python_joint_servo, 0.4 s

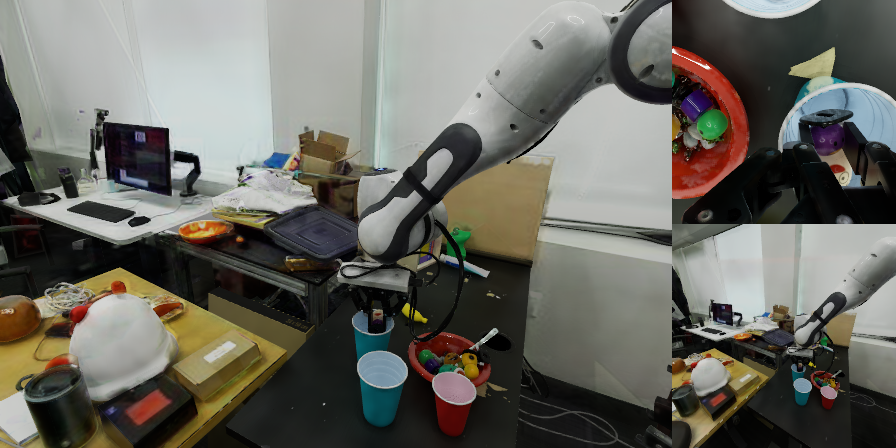R joints 14 60 -9 -86 9 144 60, 673 73 123, -4 -2 -100, 87 50 -4, 28. Camera 233 590 618, 70 -62 -36, -66 -75 1
arm.servo_j([0.240, 1.039, -0.150, -1.503, 0.163, 2.509, 1.055])
arm.gripper.move(0.028)

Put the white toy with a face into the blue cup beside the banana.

arm.servo_j([0.219, 1.107, -0.128, -1.443, 0.176, 2.550, 1.041])
arm.gripper.move(0.000)
